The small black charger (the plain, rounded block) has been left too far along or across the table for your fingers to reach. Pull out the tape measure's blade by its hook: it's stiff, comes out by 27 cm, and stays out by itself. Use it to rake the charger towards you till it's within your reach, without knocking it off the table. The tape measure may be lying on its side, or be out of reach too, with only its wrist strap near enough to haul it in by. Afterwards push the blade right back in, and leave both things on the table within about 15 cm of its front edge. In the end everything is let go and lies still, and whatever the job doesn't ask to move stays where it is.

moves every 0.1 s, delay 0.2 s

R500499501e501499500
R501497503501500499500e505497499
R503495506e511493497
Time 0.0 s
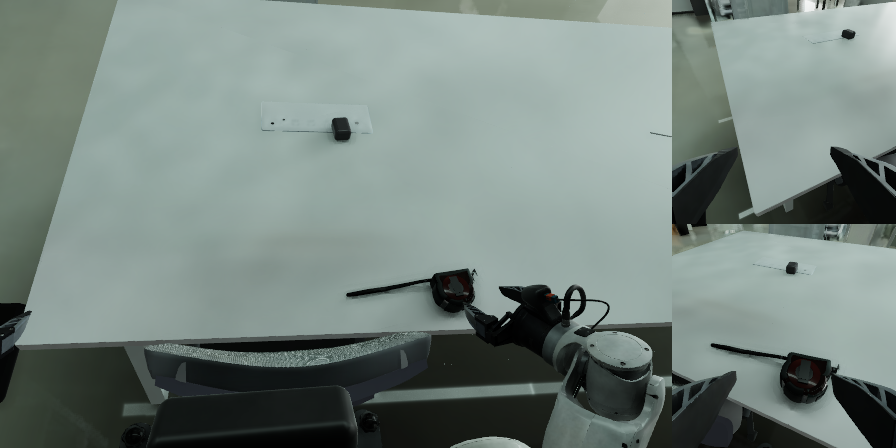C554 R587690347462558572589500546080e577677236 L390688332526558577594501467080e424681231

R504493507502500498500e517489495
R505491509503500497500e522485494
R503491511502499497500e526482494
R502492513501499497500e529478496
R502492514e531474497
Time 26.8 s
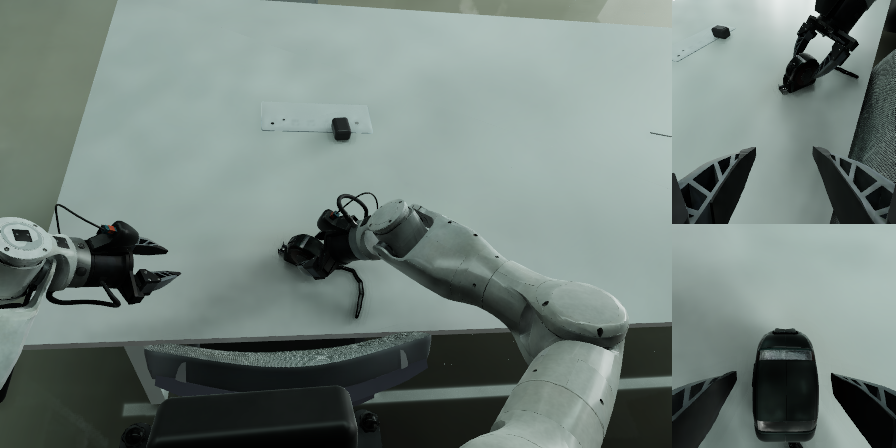C554 R509718383442576529544500590079e588635307 L448692357564566541553500415049e398667255

R497505501
R497505501
R497505501
R496505501
R496505501
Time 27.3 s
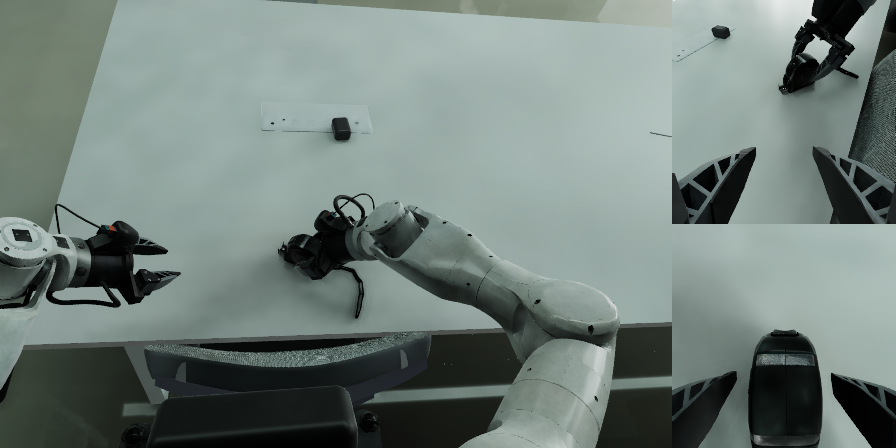C554 R507719384442576528544500590079e587636308 L448692357564566541553500415049e398667255

R497505500
R497505501
R498504500
R499502500499500500460
R499502500500500500460
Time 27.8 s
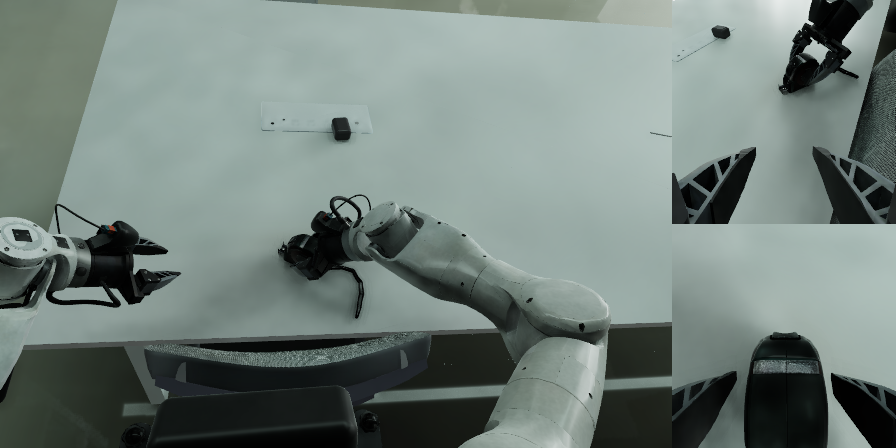C554 R506721384442576528544500590079e585637309 L448692357564566541553500415049e398667255

R499501500500500500460
R499501499500500500460
R499501499500500500460
R499501499500500500460
R499500499500500500460
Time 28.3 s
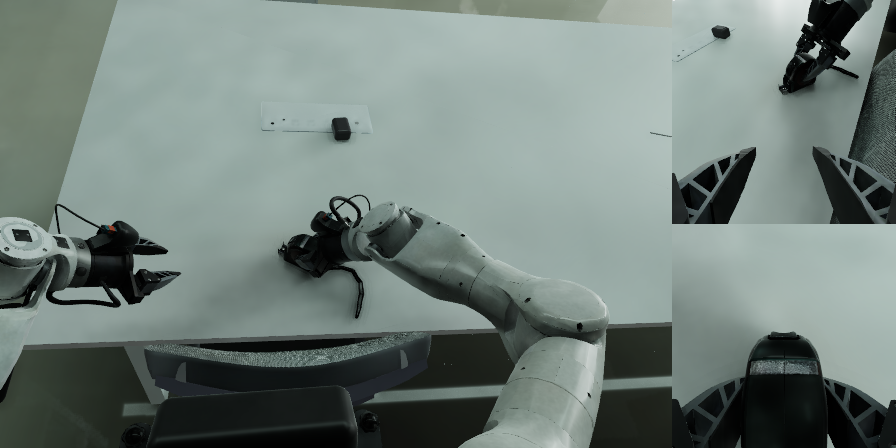C554 R506721384442576529544500590042e585637309 L448692357564566541553500415049e398667255

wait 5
R499495499
R499489499
R500484500500498500490
R501480503501497501490
R502479504501497500490
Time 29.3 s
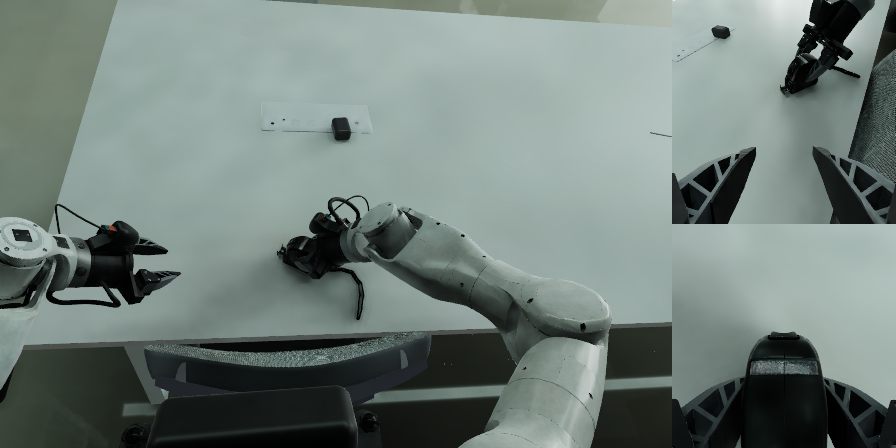C554 R506720382442577527543501590042e586636309 L448692357564566541553500415049e398667255

R501480503501497500490
R501479502502495501490 L502500501
R501480501502492501490 L504500502500502500500
R502480501502491500490 L506500502
R502485504502495500490 L504500501
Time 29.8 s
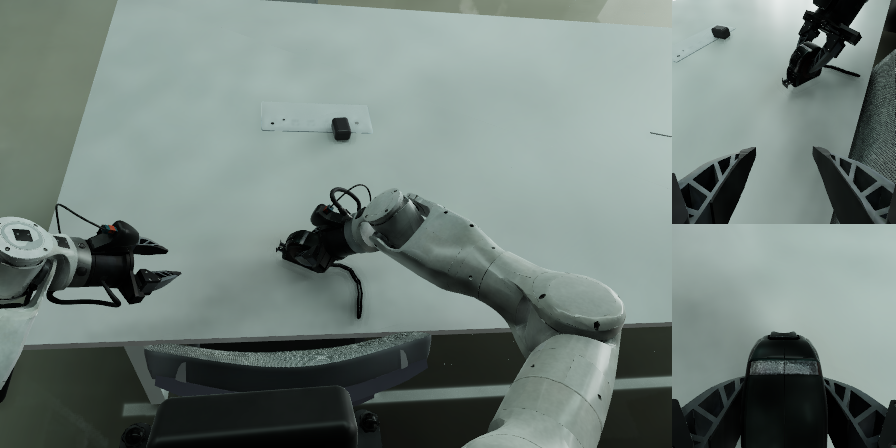C554 R505712381439577521534502594042e587633309 L448692357564566540553501415049e398667256

R502487504501496500490 L508500503500503500500
R502489502501495500490 L512501505500504501500
R501487503502495500490 L515500506499505501500
R500487502501495501490 L515500506499505500500
R501487502501494501490 L515500507500505500500
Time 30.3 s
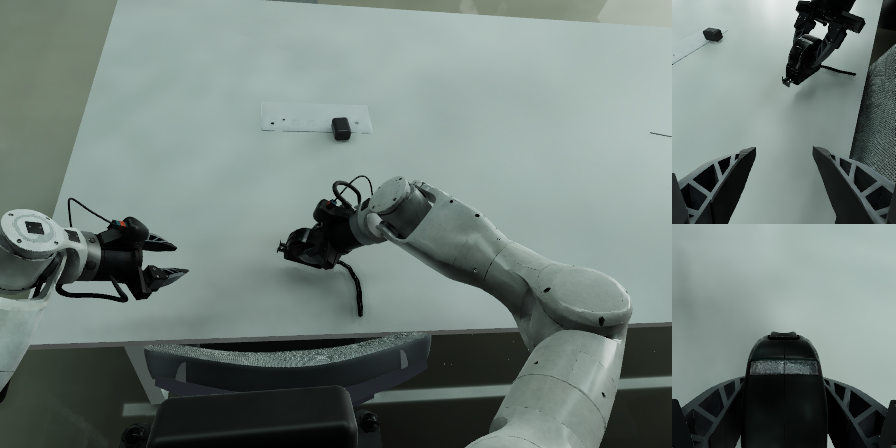C554 R506708379438577514524501597042e587630310 L453692359565566536548501412049e399667260

R501489503502495500490 L513501505500504500500
R500489503502496500490 L512500504500504501500
R499489502501496500490 L513501505499504501500e500495513
R500489502501496501490 L515500506499505500500e500494515
R500489502501496501490 L514500506500505501500
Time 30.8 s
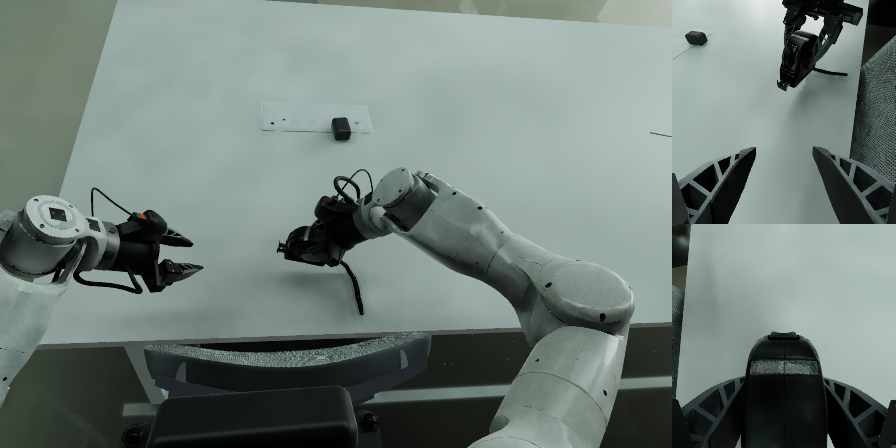C554 R506705378437577509515501599042e587628310 L459693362567567531542500409049e401666266

R501490502501496500490 L514500506500505501500
R500489503502496500490 L515501506500505500500
R500489502502495500490 L515501506500504500500
R500492503501497500490 L510500503
R500492503501498501490 L510499503500503500500e500494510
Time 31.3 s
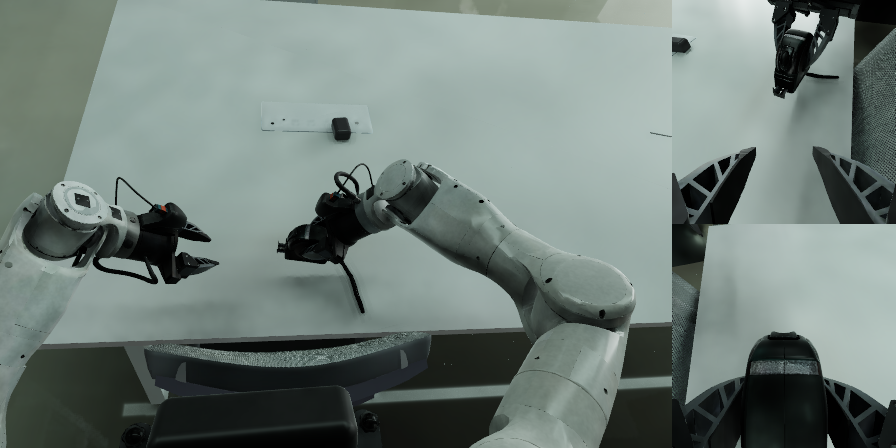C554 R506702377436577504507501600042e586626311 L465693365569568526534501406049e402664274

R500491502501497501490 L512501505499504501500e501492514
R501490502501496500490 L513501506500505502500
R501490503501496500490 L515500506500505501500
R499490502501496501490 L515500506500505500500
R500490502501496501490 L514500506500505500500
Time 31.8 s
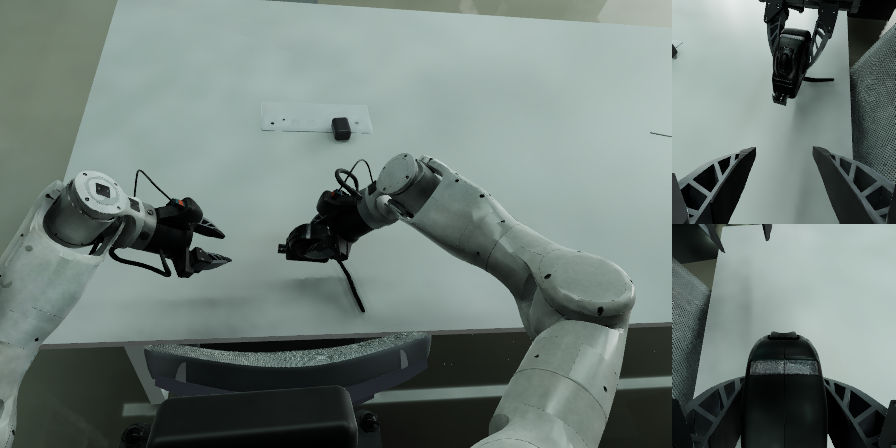C554 R507700376436577499501502600042e586625312 L471693367570569521528501404049e404662280

R500490502502496500490 L514500506499505501500
R500491503502497500490 L514500505499505501500e505491516
R499493502 L514500505500504500500e503491514
R500494502 L511501505500504501500
R500494503501499500490 L510501504500504501500
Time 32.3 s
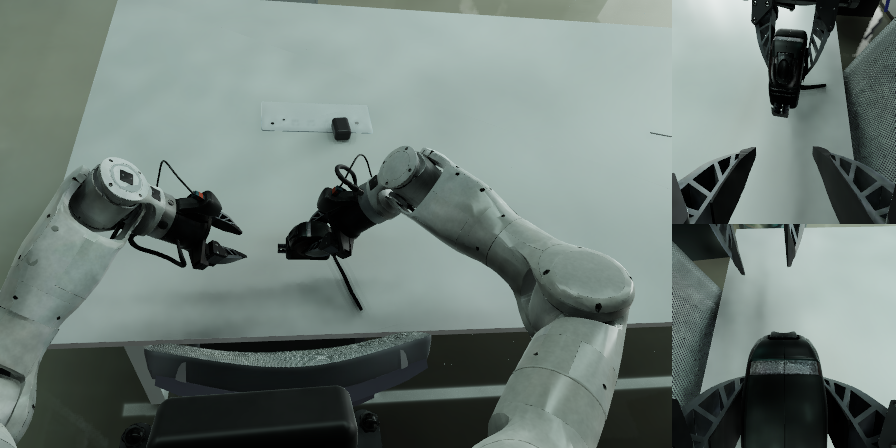C554 R507697375436577496495501600042e585624313 L478694370571569515520500402049e408660286

R501494503 L510500504500503500500
R500495503 L509500503500503500500
R500495503501499501490 L509500503
R500495502 L508500503500502501500
R501495503 L507501502500503501500e500491508
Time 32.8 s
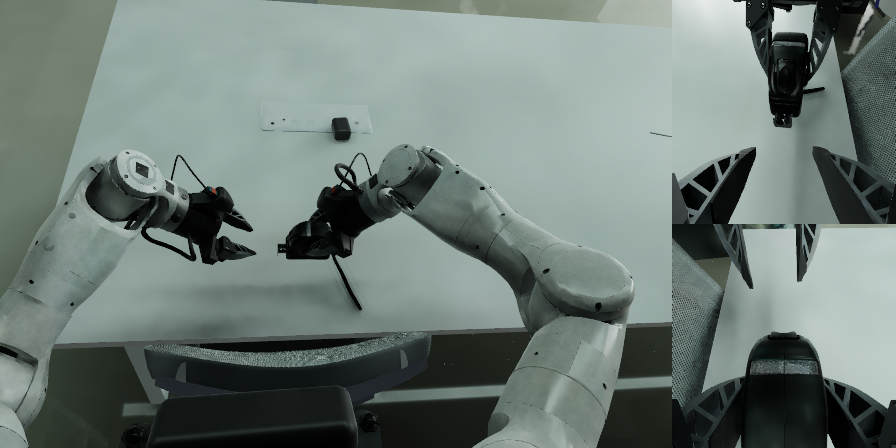C554 R506697375436577495493501600042e585624313 L482694372571570511516500401049e410657291

R500496502501499500490 L507500501e499491508
R500496501 L503501502
R500497501 L504500502500501500500
R500498501 L504500501
L504500501500502500500
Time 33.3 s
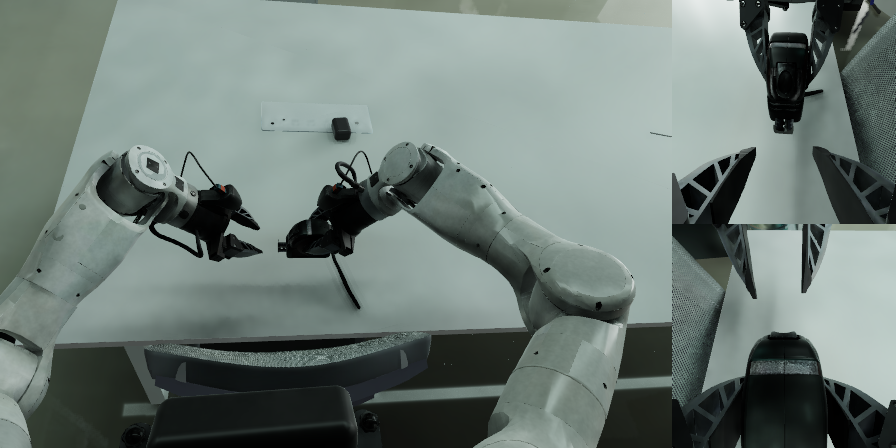C554 R507696376436577495493500600042e585623313 L484694373571570510513501401049e411655294

R500498501 L505500500
L506500501499502500500
L506500501e500492507
L505500502500502501500e499491506
L503501502
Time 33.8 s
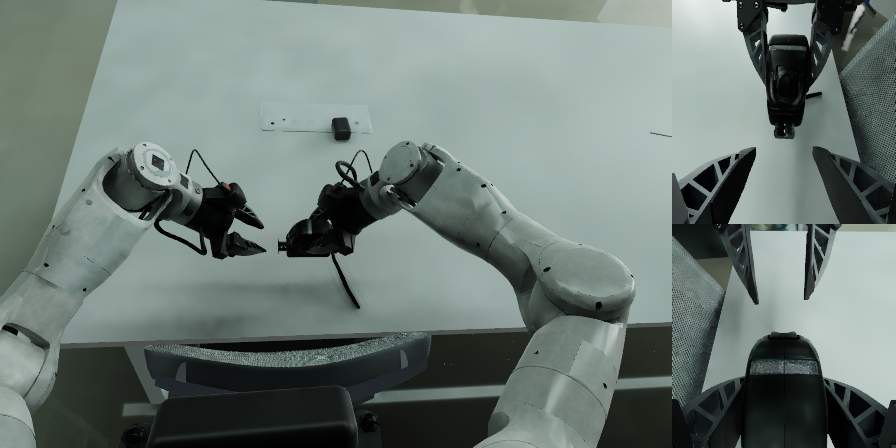C554 R507695376436577495492500600042e585623313 L487694374572570507510500401049e413654295

L504501502
L505501501500502500500
L504500501
L503500500
L502500499
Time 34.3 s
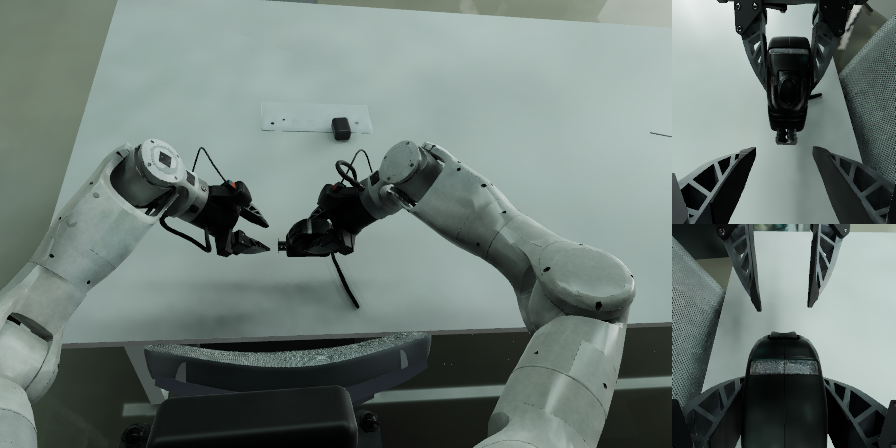C554 R507695376436577495492500600042e585623313 L488694375571570506508500400049e414652297

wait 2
L505503499
L507506499
L507506499
L505507499
L506507500
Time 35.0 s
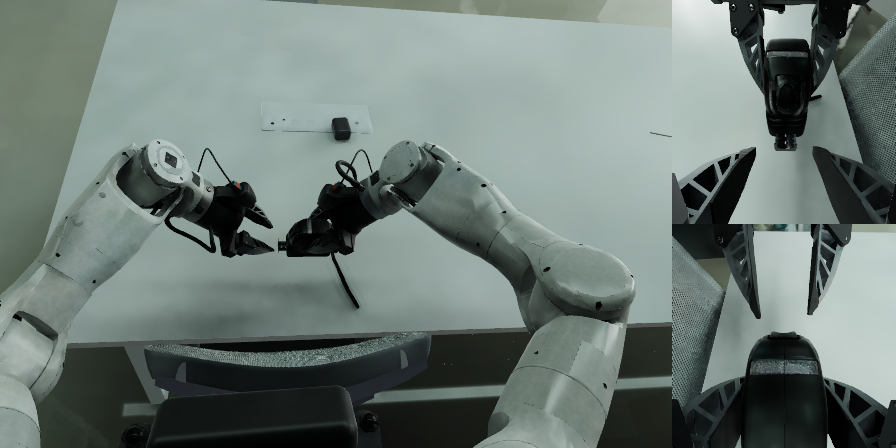C554 R507695376436577495492500600042e585623313 L490695375571570506508500400049e415652298

L506507500
L506506500
L504506500
L504506499e500497502
L504505499e500497502
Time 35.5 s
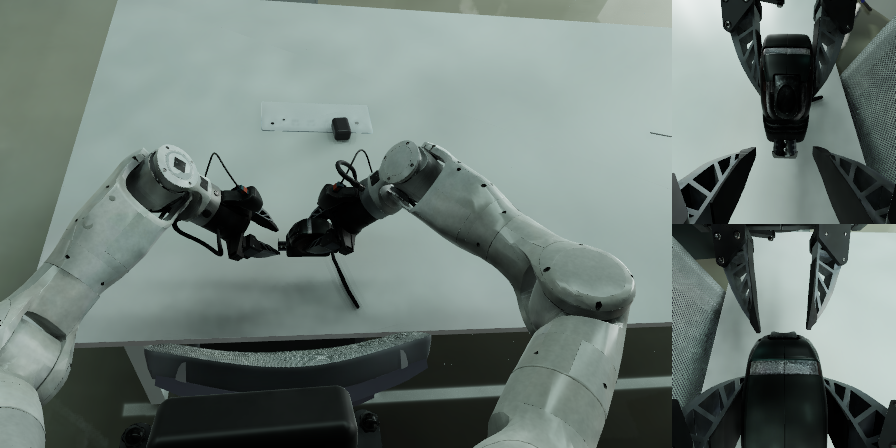C554 R507695376436577495492500600042e585623313 L493698375571570506508500400049e417653298

L502504500
L501502501
L502502501
L502503501
L503504500
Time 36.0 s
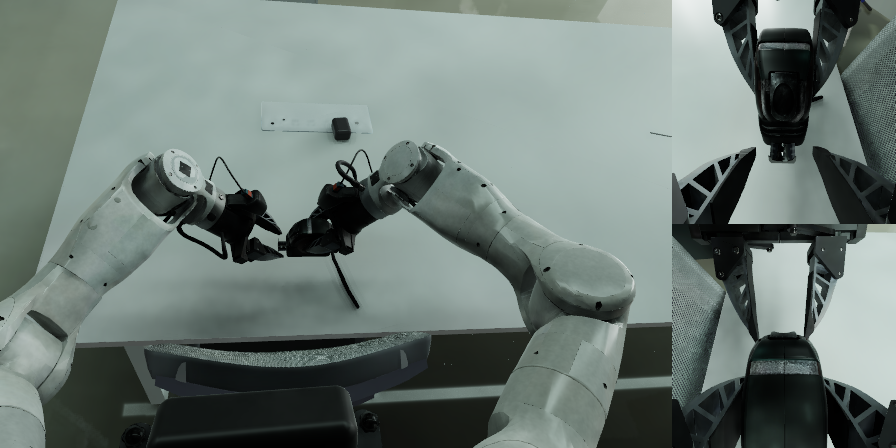C554 R507695376436577495492500600042e585623313 L494699375571570506508500400049e417653299

L504504500
L504505500
L503505500
L503505500
L502504500
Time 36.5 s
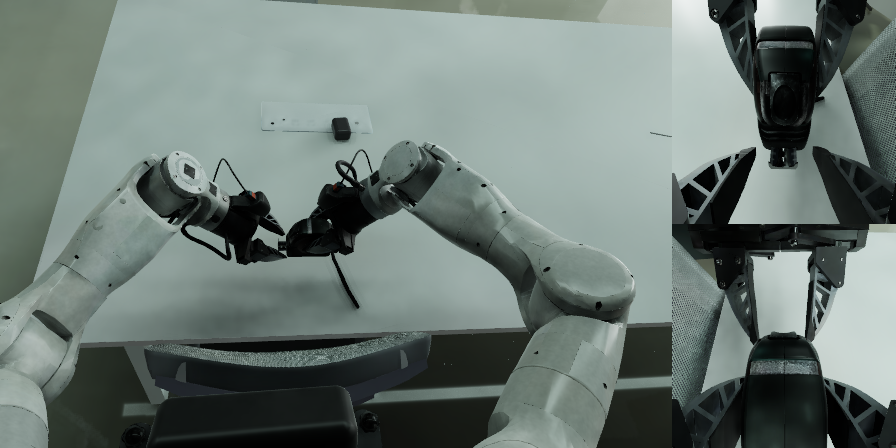C554 R507695376436577495492500600042e585623313 L496701375571570506508500400049e418653299

L502503500499500501460
L502503500500500501460
L502501500500501500465
L501500499500500500479
L500500499500500500479
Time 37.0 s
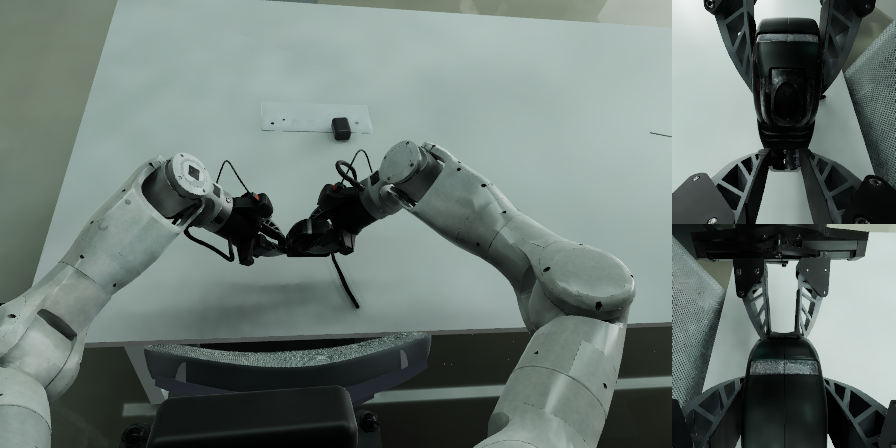C554 R507695376436577495492500600042e584623313 L497702375570571505508500400022e419653300

L500500499500500500479
hold
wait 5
R504500500 L497501499
R508500500 L493501499
R513500501 L488500499
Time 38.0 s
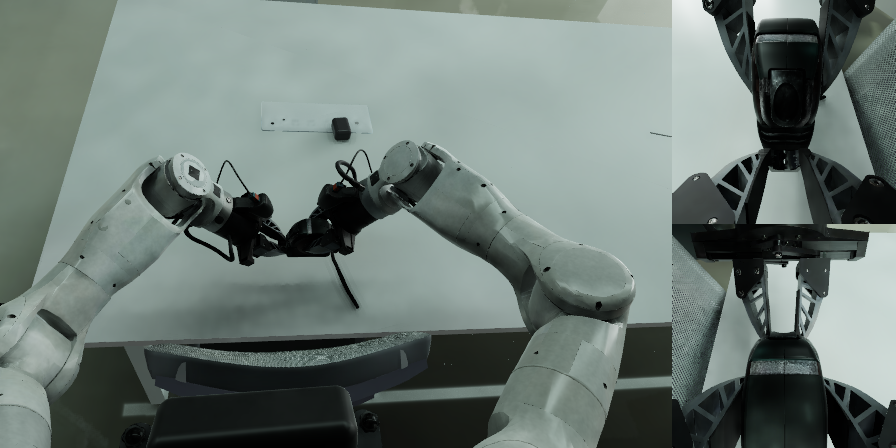C554 R507695376436577495492500600042e585623313 L496702375570571506508500400022e418653299

R516500502 L485500499
R518500502 L484500499
R515500502 L487500500
R515499502 L487500500
R516499502 L485500500
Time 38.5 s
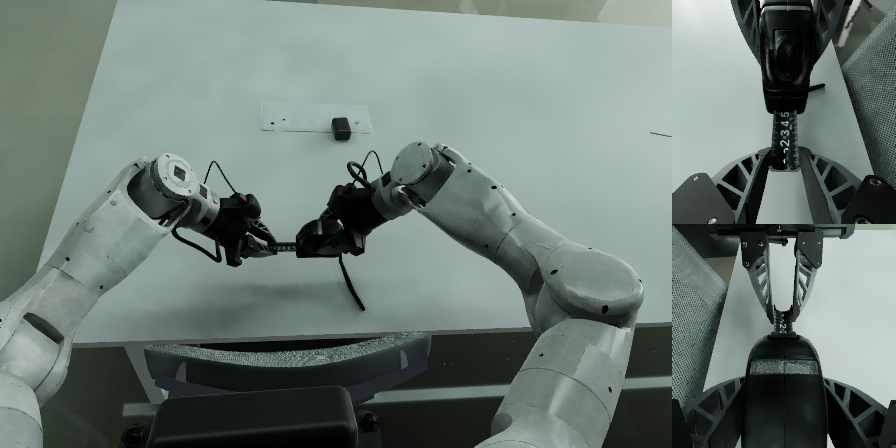C554 R513695376436576495492500600042e587623311 L490702374570571505508500400022e415653298

R518500503 L483500499
R518500502 L484501499
R513500502 L490501500
R513499502 L490500500
R515499502 L486500500
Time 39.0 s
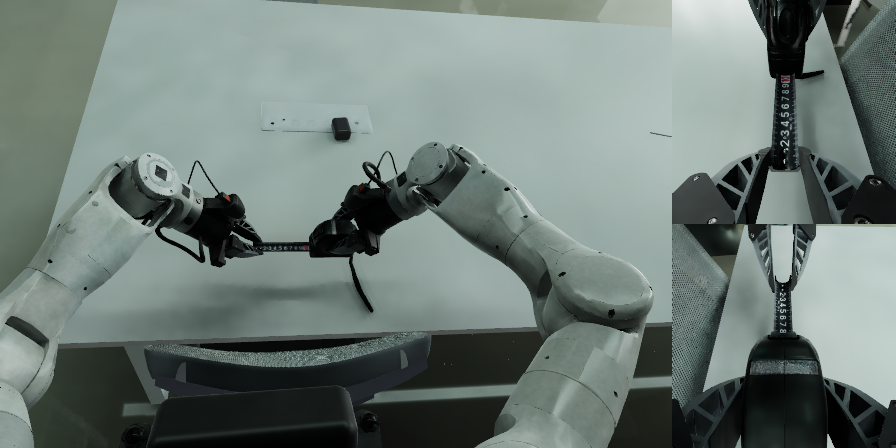C554 R519695376436576495492500600042e589623310 L484702374570571505507500400022e412652296

R518499503 L483500500
R518500502 L483501500
R513500502 L489501500
R513500502 L489501500
R514500502 L488501500
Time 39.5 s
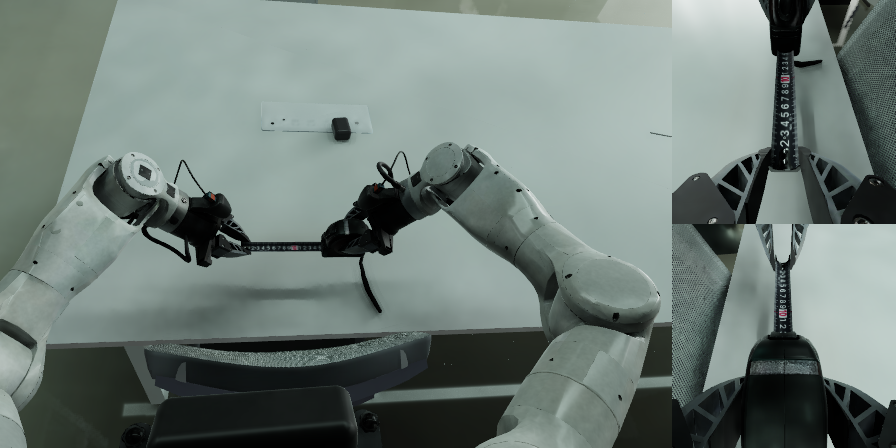C554 R525695377436576495492500600042e590622309 L478702373570571505507500400022e409652295

R515500502 L486501500
R514500501 L487501500e492493499
R513500501 L488501500e492492499
R512500502 L489501500
R511500502 L490501501
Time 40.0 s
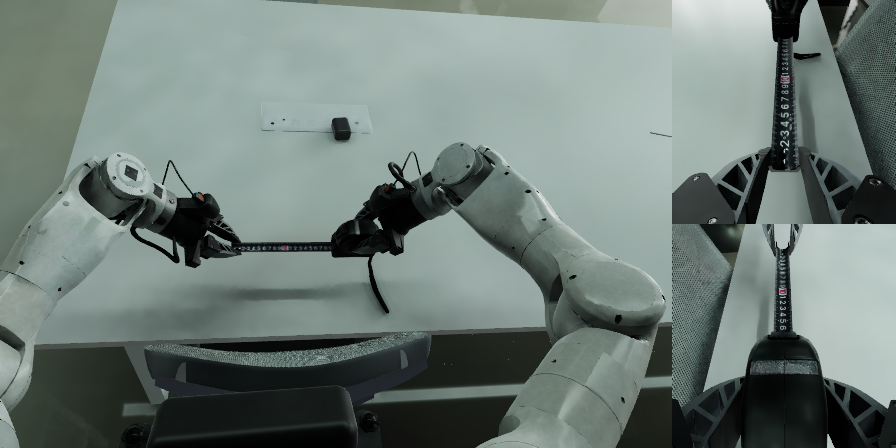C554 R530695377436576495492500600042e591622308 L474702373571570505507500400022e407651294

R510500501 L490501500
R510500501 L490502500
R510500501 L491501501
R509500501 L492501501
R508500501 L492501501
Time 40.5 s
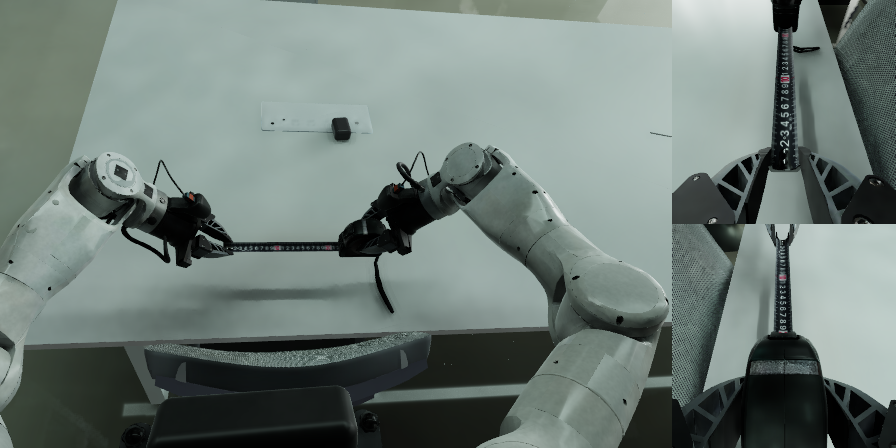C554 R533695377436577495492500600042e592622307 L470702372571571505507500400022e405649293

R508500501 L492501501
R508500501 L492501500e495493500
R508500501 L492501500e495493500
R508500502 L491501501
R507500501 L494501501
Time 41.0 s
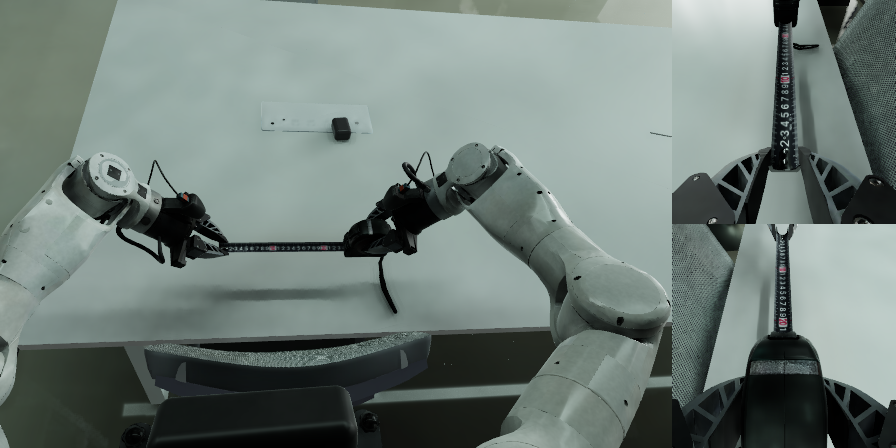C554 R535695378436577495492500600042e592622307 L468702372571570505507500400022e403648293

R506500501 L494501501
R507501501 L493501500
R508501501 L492501500
R508500500 L492501500
R507500500 L494501501
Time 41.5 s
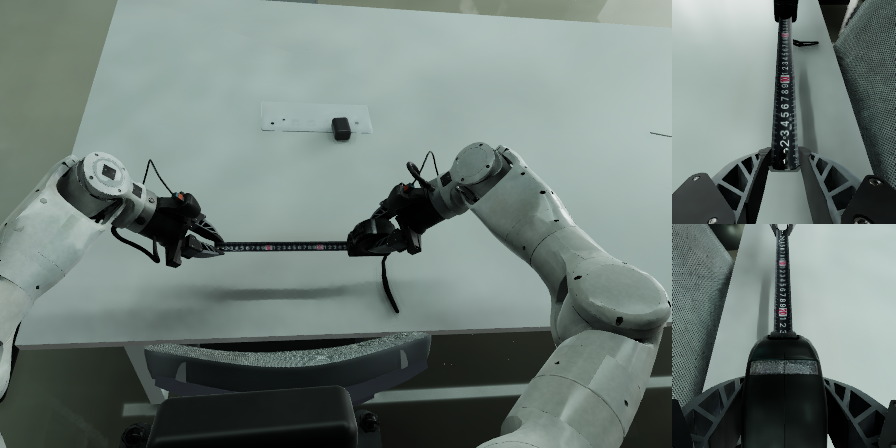C554 R537695378436577495491500600042e592622307 L466702372571571505507500400022e402647292

R505500501 L496501501
R503500501 L497501501e498495502
R503500501 L497501501e498495502
R502500501 L497501501
R502500501 L497501501
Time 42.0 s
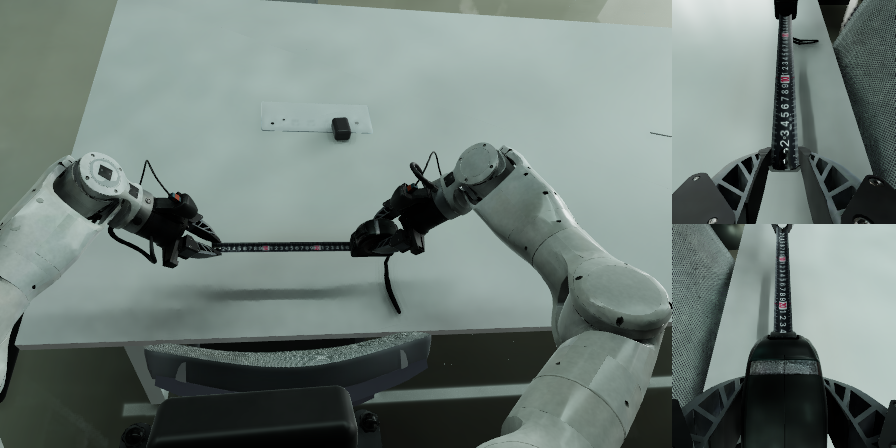C554 R538695378436577495492500600042e592622307 L465702372571571505507500400022e402647292

L498501501
hold
hold
L500500500500500500525
L500500500500500500525
L500500500500500500521
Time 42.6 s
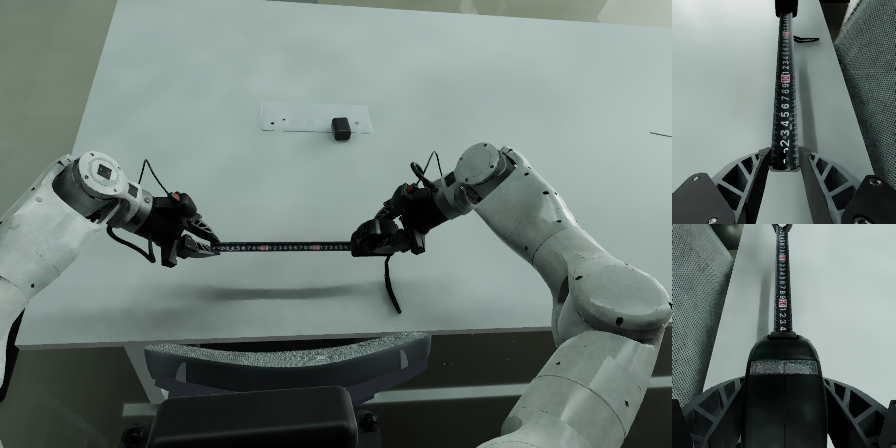C554 R539695378436577495492500600042e592622307 L465702372570571505508500400025e402646292

R499500498
R498500498
R498500498
hold
hold
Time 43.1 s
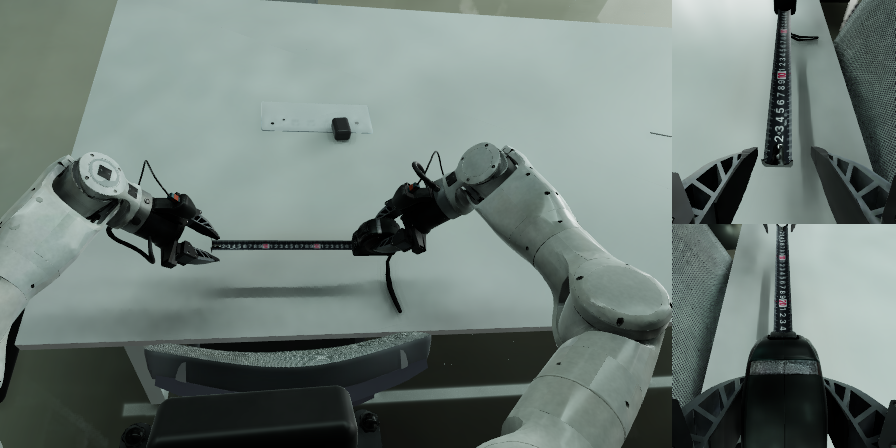C554 R539695378436577495493500600042e592622307 L464702372570571505508500400046e401646292

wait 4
L495496500
L490493500
L490493500
R500500501 L490493500
R500500503499502500490 L489492499
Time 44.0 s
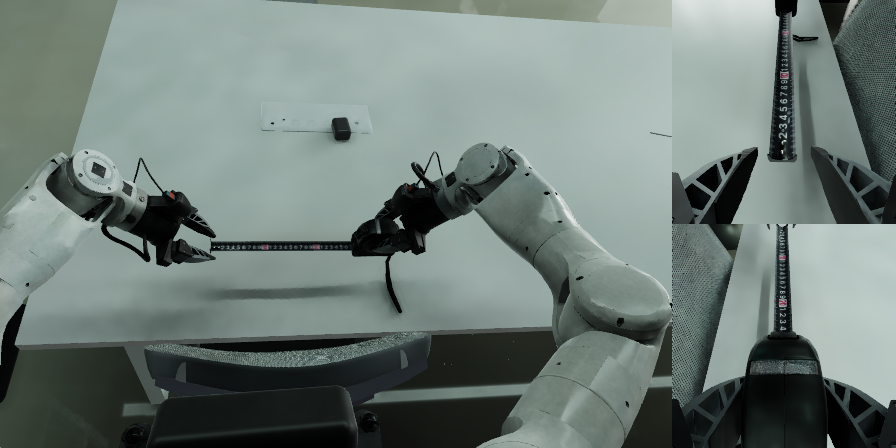C554 R539695378436577495492500600042e592622307 L462701372570571505508500400046e400645292

R500500504500503499490 L487490500
R499500504500503499490 L487490500
R499499502 L489492500
R499498508500507499490 L489493500
R498497514500512498490 L488493499e493489499
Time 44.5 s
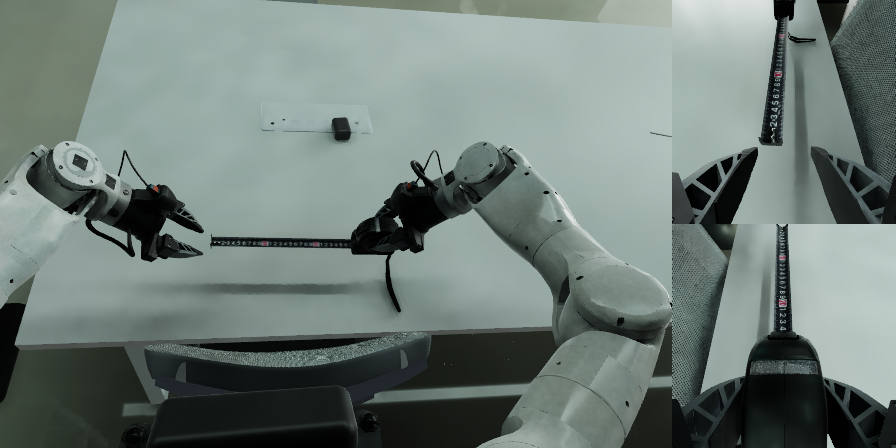C554 R539695379436577497496501600042e593622307 L456697372570571505507500400046e398643291

R498497512500511498490 L489493500e493488499
R497496512500511499490 L492498500
R497496514500512498490 L497500500
R497496514501512498490
R496496514501512498490
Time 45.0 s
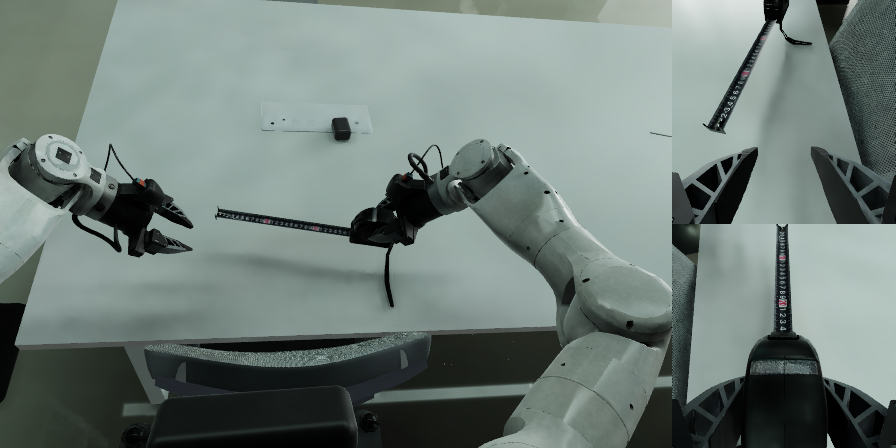C554 R538694386440580509517501599042e593621306 L453694372570571506508500400046e396640291

R497496514500512498490
R497496514499511499490
R496496514500512499490 Le498493501
R495496515500513498490 Le497492501
R495497512499511498490 L498501500
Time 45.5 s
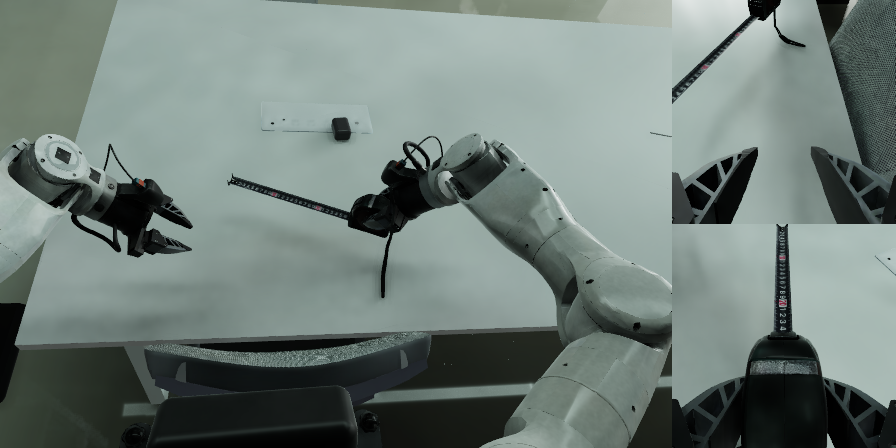C554 R537693393447582522539500592042e593621306 L453694372571571505507500400046e396639291

R495497513499511498490
R494497514499512499490
R494497513499511499490
R495499512499511498490
R496498514499513498490
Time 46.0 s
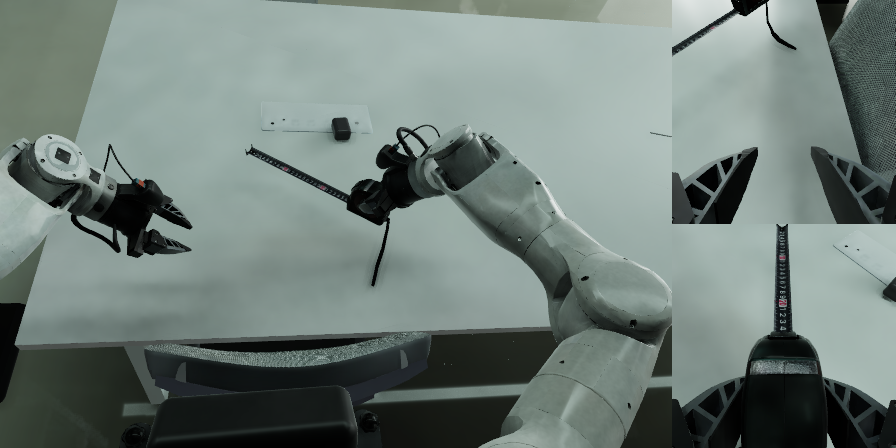C554 R536691400455584531558501581042e591621308 L452694372570571505508500400046e395638291

R495498513499512499490
R494499513499511499490
R495500513498512498490 Le498493502
R495499513498512499490 Le498492502
R494498513499511499490
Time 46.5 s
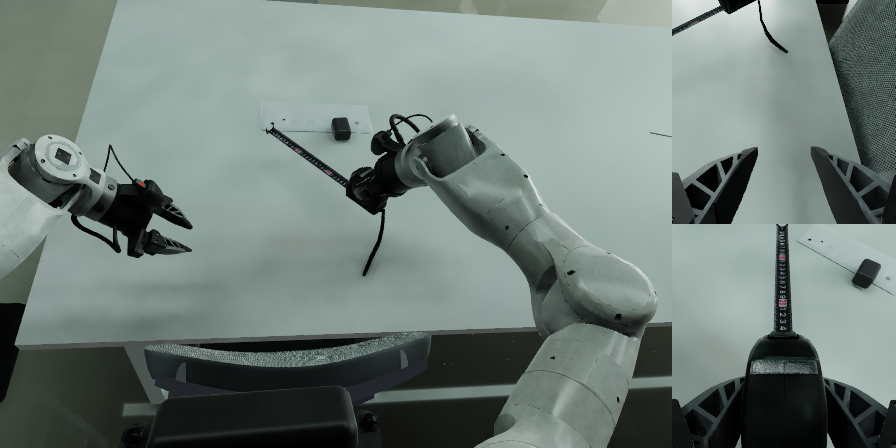C554 R535690407466586539576500565042e587623311 L453694372571571505508500400046e395637291

R495499512498511499490
R494500511498510499490e486495510
R495500508499507499490e489491508
R497496510500506499490
R498493512500507499490
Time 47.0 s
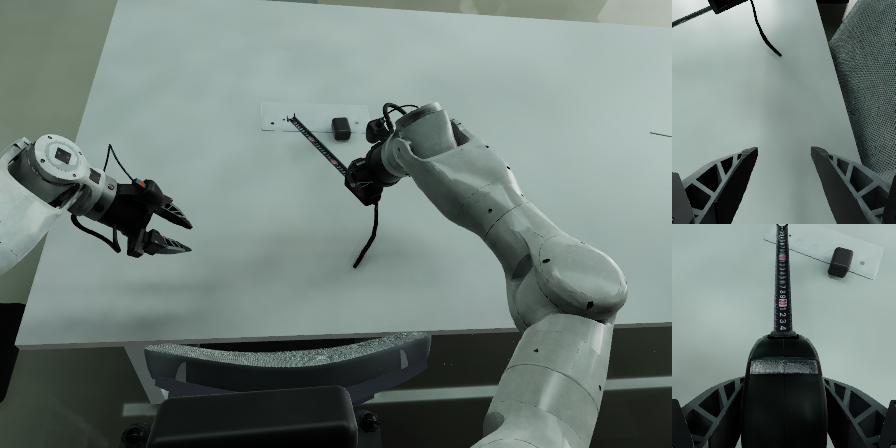C554 R534690412475588541586501550042e581624315 L453694371570571505507500400046e395636291

R497498509499507499490
R495499507499506500490
R497500506499506500490e490491506
R498501505500504499490e492488505
R500495507501504498490 Le499494502
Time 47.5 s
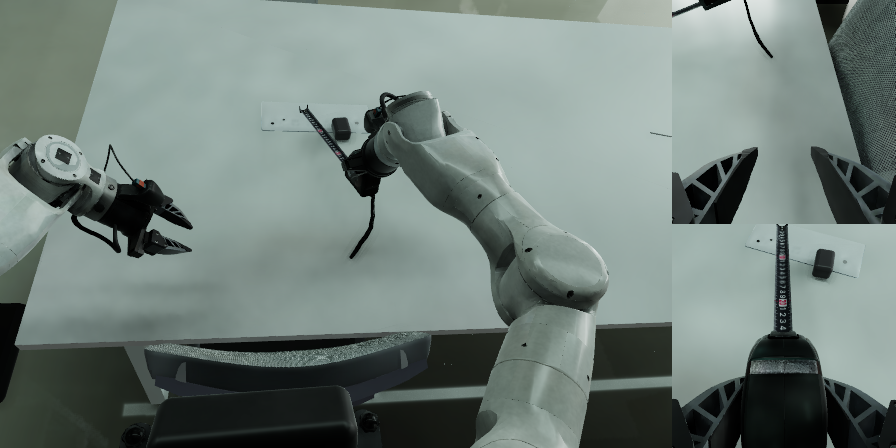C554 R533689416480589542592502539042e576622318 L453694372570571505508500400046e395635291

R498493508501504499490 Le499493502
R498498506500504500490
R498499505499504500490
R499500505499504499490e489490505
R498500505500504499490e489489505
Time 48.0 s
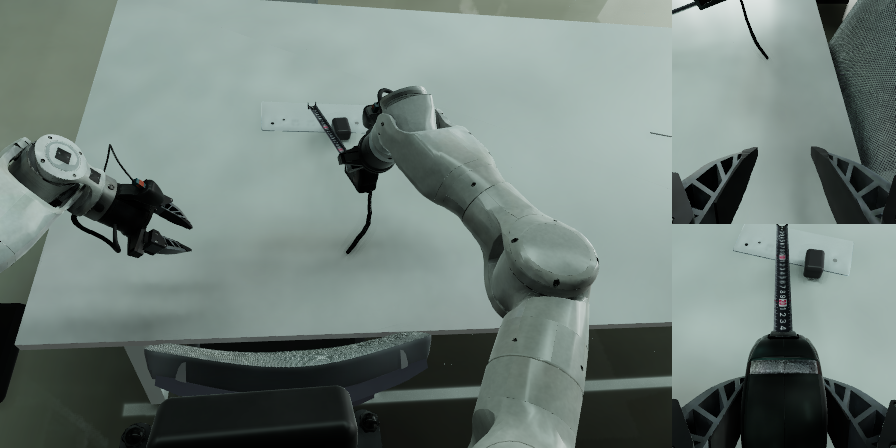C554 R533688418484589543595501532042e572620320 L453694372570571505508500400046e394634291

R499494508501504498490
R498493508501504500490
R498498504
R499500503499502499490
R500500504499504499490e488493504
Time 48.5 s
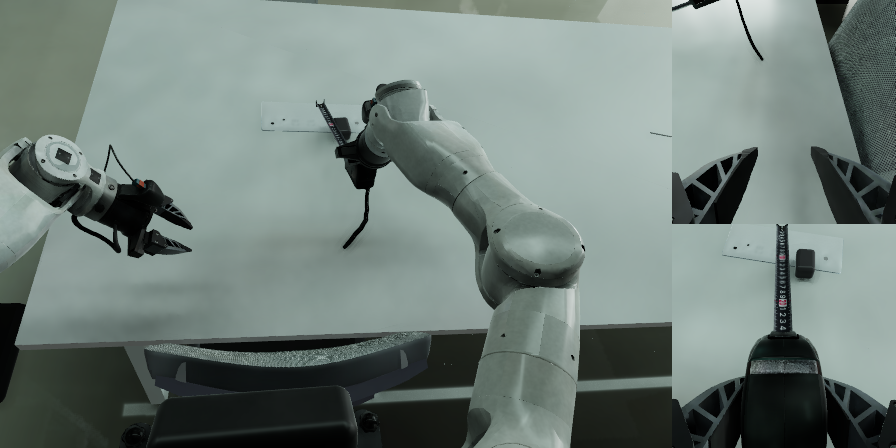C554 R532687420487589543597501526042e568617321 L453694372570571505507500400046e394634291

R498500505500504499490e487492504
R499496506501502499490
R499495505
R500499502
hold
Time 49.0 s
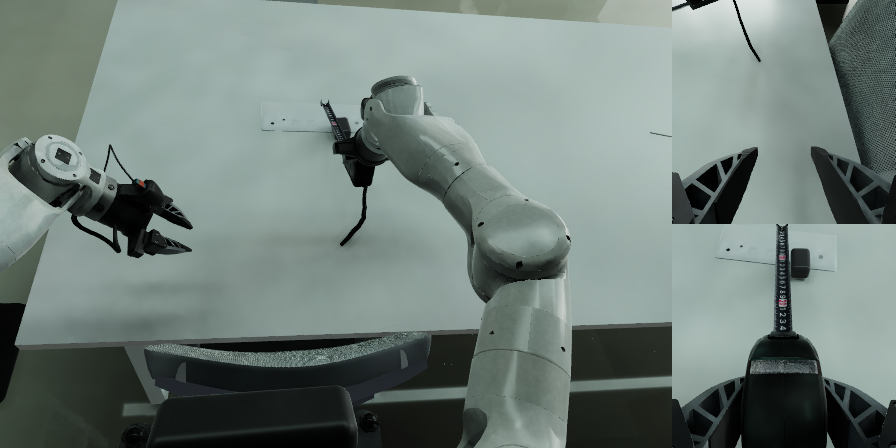C554 R532687422490590543598501521042e565616323 L453694372570571505508500400046e394634291

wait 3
R506501501
R512503502500501499490
R512504502
R512506502
R513507502
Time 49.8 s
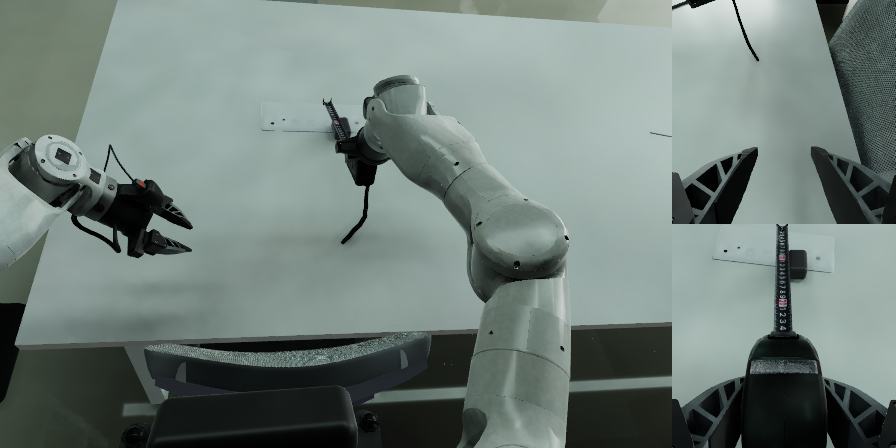C554 R535688423491590543598500521042e564616323 L453694372570571505508500400046e394634291

R516508503499500499490e496497501
R516508503e496497501
R509501504
R503504503
R502511500
